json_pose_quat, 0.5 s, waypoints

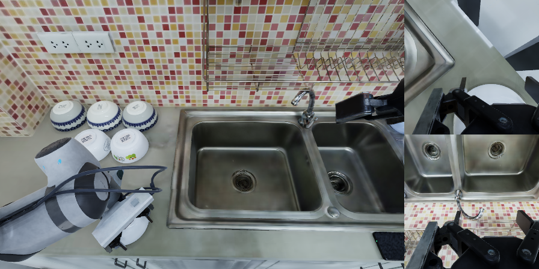R 351 -307 392, 49 -1 -87, 1 100 0, 88. L 220 174 45, -23 -29 -93, -78 62 0, 88. Camera 73 -24 695, 62 3 -79, 3 -100 -2
{"right": {"position": [0.351, -0.307, 0.392], "rotation": [0.254, 0.003, 0.967, -0.002], "gripper": 0.088}, "left": {"position": [0.220, 0.174, 0.045], "rotation": [0.171, 0.427, -0.884, 0.083], "gripper": 0.088}}

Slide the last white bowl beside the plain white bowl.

{"left": {"position": [0.245, 0.234, 0.029], "rotation": [0.151, 0.420, -0.892, 0.072]}}
